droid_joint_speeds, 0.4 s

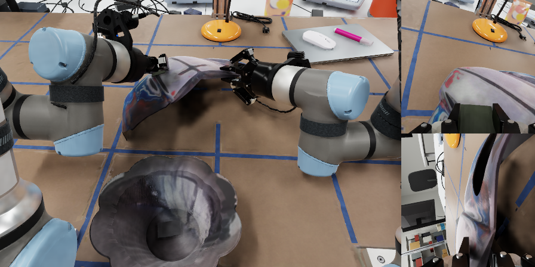R joints 99 -45 134 -245 -57 84, 507 -15 87, 67 66 -34, -33 -15 -93, 22. L joints -91 -117 -146 46 73 -12, 507 156 97, 77 -29 -57, -12 -94 32, 38. Camera -68 11 481, 68 5 -73, 6 -100 -1

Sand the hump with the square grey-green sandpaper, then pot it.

[0.01, 0.00, -0.01, -0.01, -0.01, 0.01, 1.00, 0.02, 0.00, -0.02, 0.02, -0.02, 0.01, 1.00]
